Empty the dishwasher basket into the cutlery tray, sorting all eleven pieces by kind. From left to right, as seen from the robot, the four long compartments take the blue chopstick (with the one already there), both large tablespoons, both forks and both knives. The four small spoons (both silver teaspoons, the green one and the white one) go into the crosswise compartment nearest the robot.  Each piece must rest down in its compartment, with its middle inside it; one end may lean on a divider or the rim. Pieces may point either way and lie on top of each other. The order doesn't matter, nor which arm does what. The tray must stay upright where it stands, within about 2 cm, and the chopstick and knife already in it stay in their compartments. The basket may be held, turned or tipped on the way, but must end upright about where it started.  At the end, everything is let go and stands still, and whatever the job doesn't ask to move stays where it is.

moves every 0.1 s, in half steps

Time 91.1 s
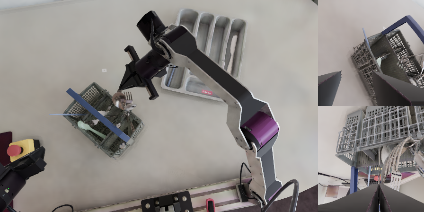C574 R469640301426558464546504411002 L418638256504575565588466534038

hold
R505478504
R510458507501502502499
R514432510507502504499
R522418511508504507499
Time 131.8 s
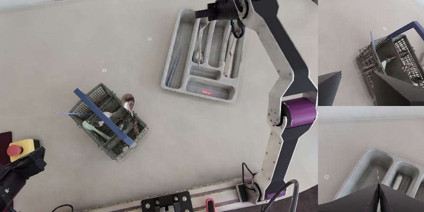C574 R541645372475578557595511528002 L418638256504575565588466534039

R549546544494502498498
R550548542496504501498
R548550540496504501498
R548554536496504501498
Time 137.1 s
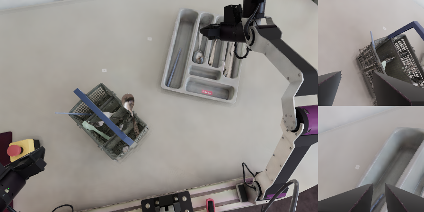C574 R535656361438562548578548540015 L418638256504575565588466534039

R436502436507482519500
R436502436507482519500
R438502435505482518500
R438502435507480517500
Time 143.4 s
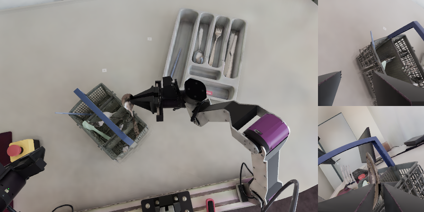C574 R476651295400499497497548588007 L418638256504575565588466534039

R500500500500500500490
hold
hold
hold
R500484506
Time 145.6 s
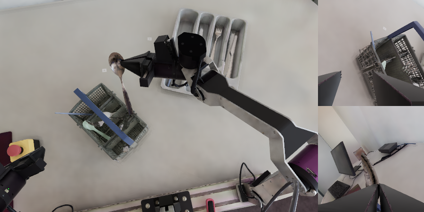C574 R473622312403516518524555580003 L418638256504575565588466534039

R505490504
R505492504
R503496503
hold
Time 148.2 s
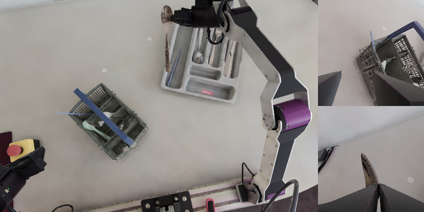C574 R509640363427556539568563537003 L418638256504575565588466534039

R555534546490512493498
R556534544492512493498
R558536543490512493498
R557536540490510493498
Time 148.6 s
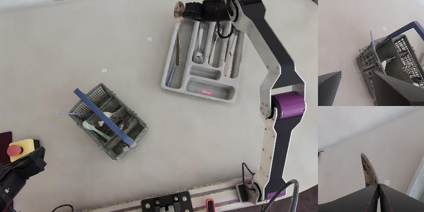C574 R520645371433562541574562528003 L418638256504575565588466534039

R559534539492510493498
R560536537493510496498
R561538533493510496498
R562540529493510496498
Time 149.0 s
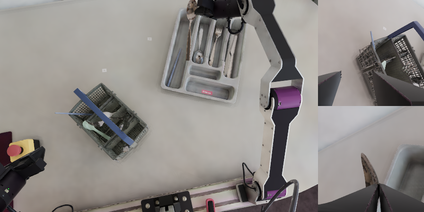C574 R532651378438566543577560520003 L418638256504575565588466534039

R561544527493510496498
R561544525493510496498
R556552521495510496498
R549554517496510499498
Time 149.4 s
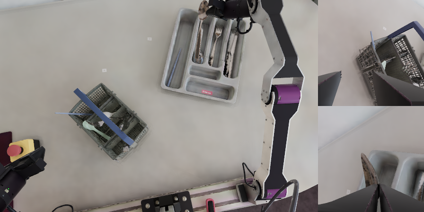C574 R543658382443568545580559513003 L418638256504575565588466534039

R530542511496506499498
R518544503494506498498
R510544503494506498498
R510542501494506500498
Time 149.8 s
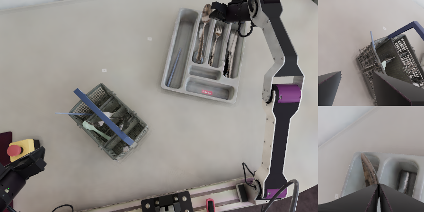C574 R547664384445570547581558508003 L418638256504575565588466534039

R510536501496504501498
R510532501496504501498
R507532498496504501498
R502530499496504499498
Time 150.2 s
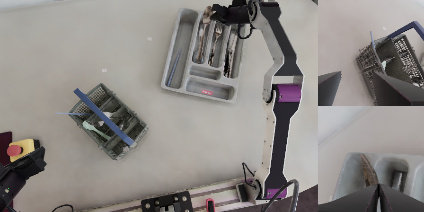C574 R549668385447570547581558506003 L418638256504575565588466534039

R501528496494504498498
R501524498
R499524498
R499520498
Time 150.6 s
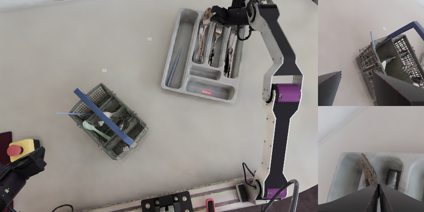C574 R549670385448571548582558504003 L418638256504575565588466534039

R499518496
R499512498
R499512498
R499512498
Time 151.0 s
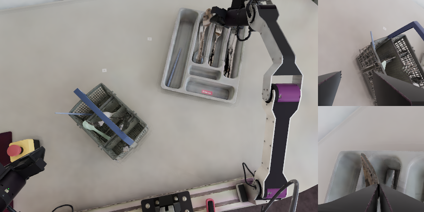C574 R549671385448571547582558504003 L418638256504575565588466534039

R499512498
R499508498
R499506498
hold
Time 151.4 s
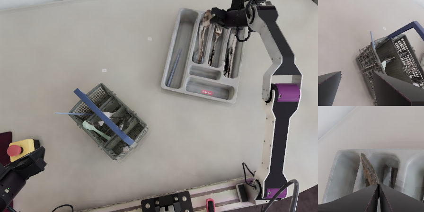C574 R549672384448571547582558503003 L418638256504575565588466534039

hold
hold
hold
R498500499500502500514
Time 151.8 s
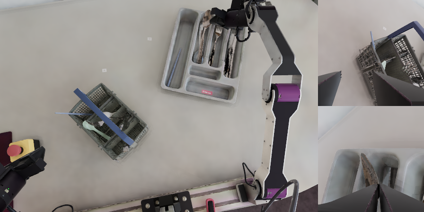C574 R549672384448571547581558503004 L418638256504575565588466534039

R498500499500502500514
R498500499498500499510
hold
R498496501
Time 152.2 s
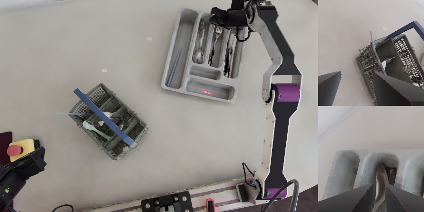C574 R549672385448571547581558503015 L418638256504575565588466534039

hold
hold
R501484498
R503468497
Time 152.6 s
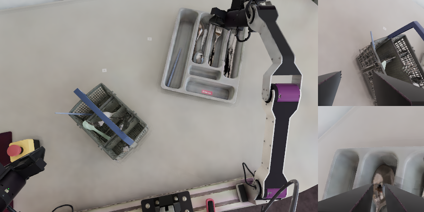C574 R549672384448572546582558502015 L418638256504575565588466534039

R496450493499502502500
R489440488498502501500
R478438475493502502500
R464446466489504503500
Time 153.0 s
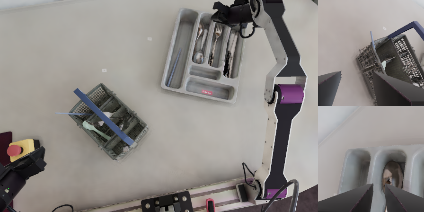C574 R548663381448574544581559496015 L418638256504575565588466534039

R451456454486504504500
R448466444484504504500
R448474438480504502500
R448476436480504502500
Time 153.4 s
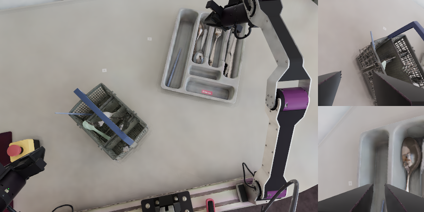C574 R540658371448577537579560486015 L418638256504575565588466534039

R448480436482506503500
R449482434482506503500
R450484432482504503500
R452484433485504502500
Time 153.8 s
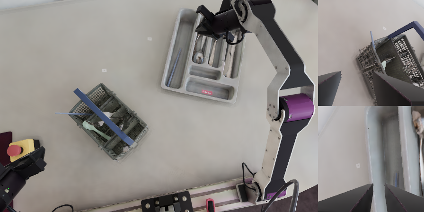C574 R531655360448580530576559474015 L418638256504575565588466534039

R452488431485506502500
R452488431485506502500
R452488431485506502500
R452488433486506504500
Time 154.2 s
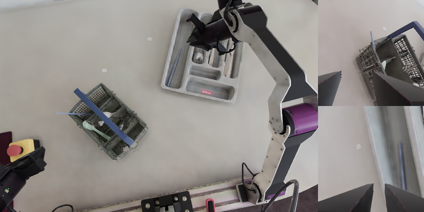C574 R523653347449582524573557462015 L418638256504575565588466534039

R452488431486506504500
R454490432487506502500
R454490432489506503500
R454490432489504503500
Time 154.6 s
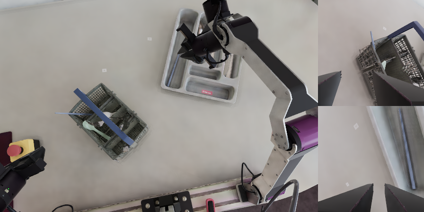C574 R514652335448583519569554453015 L418638256504575565588466534039

R457490430488504505500
R456490432488506505500
R457490430488506505500
R455490430489504503500
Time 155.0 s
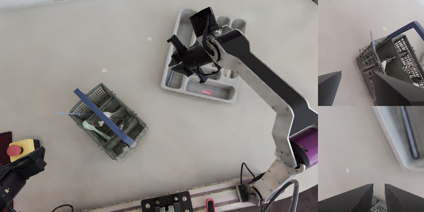C574 R507651323447583515565551444015 L418638256504575565588466534039

R457490430489504503500
R457488430488504505500
R458488431490504505500
R459490429490504505500
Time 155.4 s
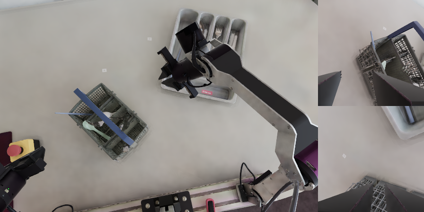C574 R499649310445583510560548436015 L418638256504575565588466534039

R459490429490502505500
R459490429490502505500
R458490431490502505500
R459490429490502505500
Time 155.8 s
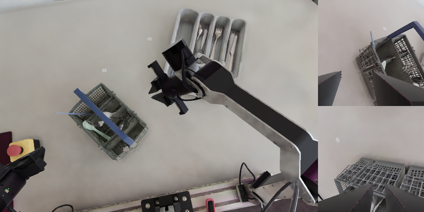C574 R491648298442581506556544430015 L418638256504575565588466534039

R461490429490502505500
R464490434490502505500
R474492454494500505500
R480494463497500503500
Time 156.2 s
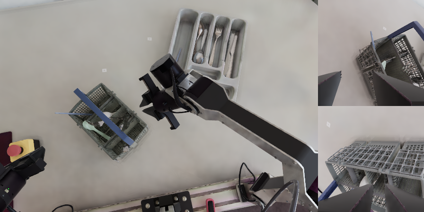C574 R485647288440580502553542426015 L418638256504575565588466534039

R481494465495500503500
R481494465
R483494472497500503500
R487494475
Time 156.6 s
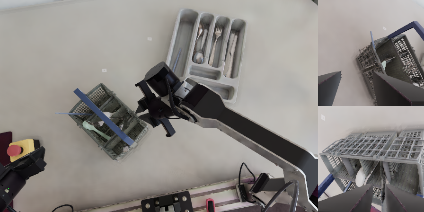C574 R482646283439579500552540424015 L418638256504575565588466534039

R490496478498498501500
R491496481
R491496483497500503500
R489494480
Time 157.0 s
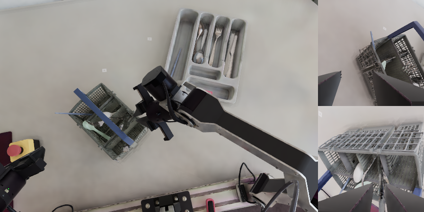C574 R481646280438579500551539423015 L418638256504575565588466534039

R489496480
R492496485
R496498493
R499498496
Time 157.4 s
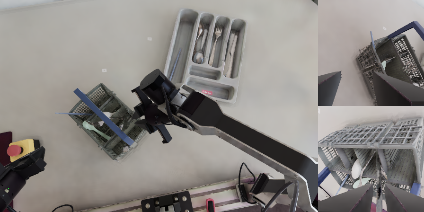C574 R480645278438578499551539424015 L418638256504575565588466534039

R499498496
R499498496
R497496495
R497498497
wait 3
R489510501498500499508
R480520502498500501508
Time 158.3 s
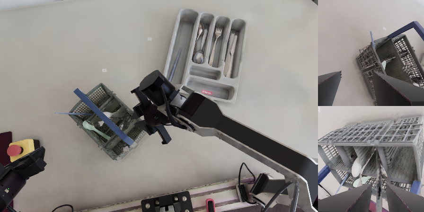C574 R479645278437578499551540424020 L418638256504575565588466534039

R485516502498500499505
R487522500
R487520500
R485522502
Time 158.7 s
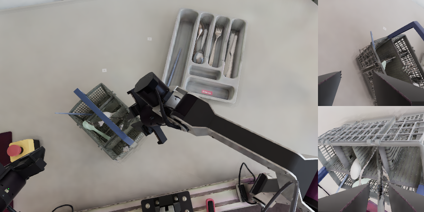C574 R476648278437578499551540423022 L418638256504575565588466534039

R491516501
R492514500
R492514500
R490518499
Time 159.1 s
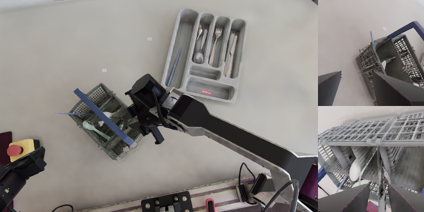C574 R475650278437578499551540423022 L418638256504575565588466534039

R489518501
R491516501
R496512501
R498508499
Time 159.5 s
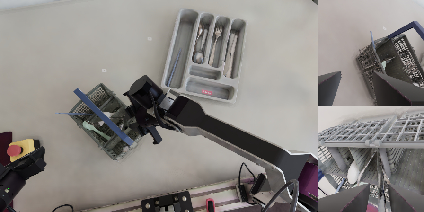C574 R473652278437578499551539423022 L418638256504575565588466534039

R498506499
R498504499
R500504500
R500506500
R500504500
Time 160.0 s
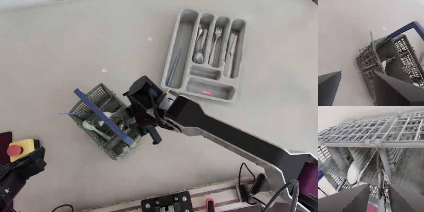C574 R473652278437578498551539423022 L418638256504575565588466534039

hold
hold
hold
R500500500500500500477
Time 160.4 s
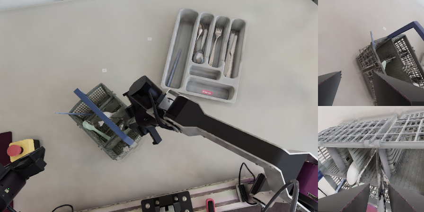C574 R473652278437578498551539423016 L418638256504575565588466534039

R500500500500500500477
R500500500500500500490
hold
hold
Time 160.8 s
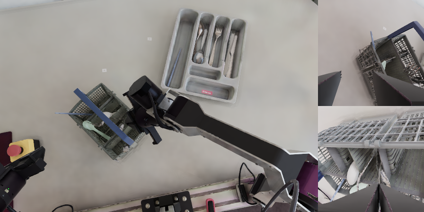C574 R473652278437578499551539423002 L418638256504575565588466534039

hold
R502480494
R504462489
R506436481499496504498
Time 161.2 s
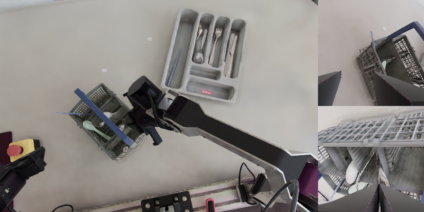C574 R474650277439579498551537423002 L418638256504575565588466534039

R506416479500494506498
R511398478500490508498
R511388478500486508498
R518380482499484510498
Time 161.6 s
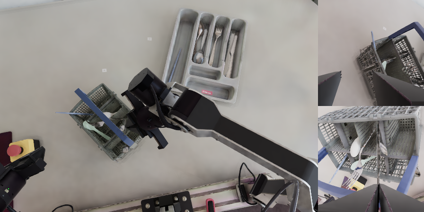C574 R476635272439578490557536426002 L418638256504575565588466534039

R524378489498482512498
R525398499496488511498
R522420509499492510498
R515456511500496506498
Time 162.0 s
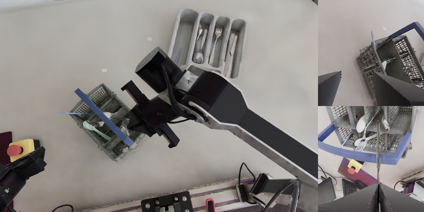C574 R480619269436575482563537431002 L418638256504575565588466534039

R507478511
R503490509
R504492507
R504492507
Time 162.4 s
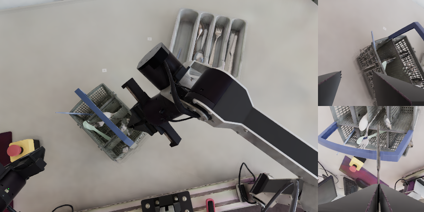C574 R481617269436574482562537431002 L418638256504575565588466534039

R504494507
R502496507
R501496504
hold
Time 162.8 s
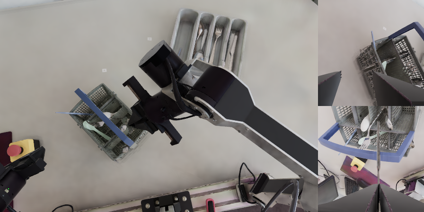C574 R481616270435574483562538431002 L418638256504575565588466534039

hold
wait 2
R512506508505500497498
R522510517508500494498
R539520531512500489498
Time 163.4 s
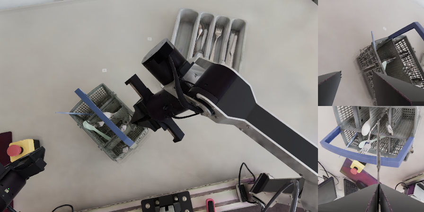C574 R483618273437576485563540434002 L418638256504575565588466534039

R549524538517500486498
R556526542517502484498
R556526542517500486498
R558528543517500484498
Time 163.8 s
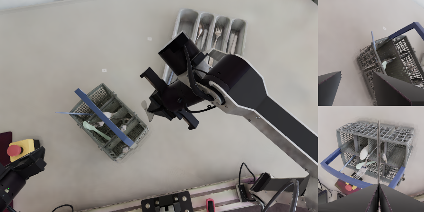C574 R493622281444583494568542440002 L418638256504575565588466534039

R557530545517500484498
R556530544517500484498
R556532544517500484498
R554532544517500484498
